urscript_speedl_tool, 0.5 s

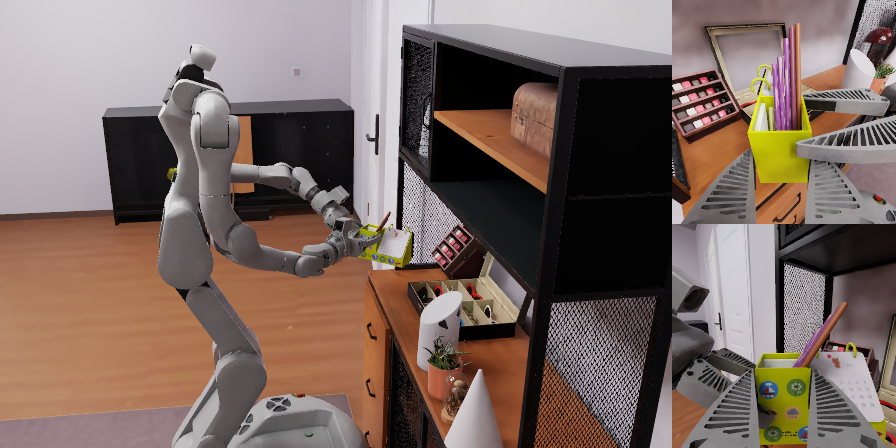R 111 814 2120, 53 9 84, 85 0 -53, 71. L 103 855 2158, 71 54 -45, -53 0 -85, 73. Base. Camera 1039, 0 34 94, 100 0 0

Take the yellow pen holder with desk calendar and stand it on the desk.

speedl(in_tool([0.005, -0.001, 0.001, 0.01, 0.01, -0.01]), a=5) # right
rq_move(72) # right
speedl(in_tool([0.000, 0.000, 0.000, 0.00, 0.00, 0.00]), a=5) # left
rq_move(185) # left
set_base([0.000, 0.000, 0.000])
